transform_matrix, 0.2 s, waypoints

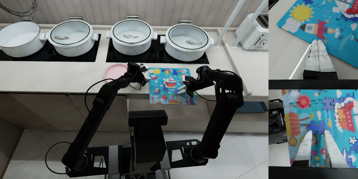R 351 -271 48, 16 65 -74, 97 -23 1, 24. L 489 -102 15, 36 -79 -50, -91 -41 -1, 0. Camera -113 44 809, 54 -4 -84, -6 -100 0
right matrix: 0.163 0.973 0.164 0.351 0.720 -0.231 0.654 -0.271 0.674 0.012 -0.738 0.048; gripper: 0.024
left matrix: 0.201 -0.913 0.355 0.489 -0.462 -0.408 -0.787 -0.102 0.864 -0.006 -0.504 0.015; gripper: 0.000

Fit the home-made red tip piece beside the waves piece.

right matrix: 0.062 0.996 0.059 0.367 0.737 -0.085 0.670 -0.225 0.673 0.003 -0.740 0.038; gripper: 0.019
left matrix: 0.199 -0.913 0.356 0.489 -0.461 -0.408 -0.788 -0.102 0.865 -0.007 -0.502 0.015
